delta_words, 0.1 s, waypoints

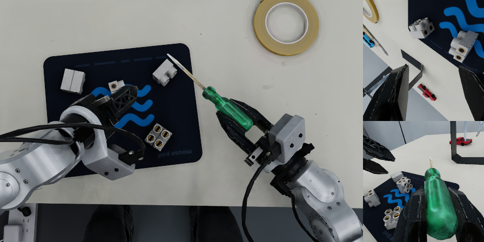R 96 624 103, -72 7 69, 69 22 69, 23. L -70 628 123, 42 71 56, -75 62 -23, 51. Camera 728, 4 99 14, 100 -4 0

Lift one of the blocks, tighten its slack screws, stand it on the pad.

R right 32 up 13 near 7 tipnear 5 tipleft 6 close 23 L left 13 down 6 near 17 cw 6 tipleft 9 open 1
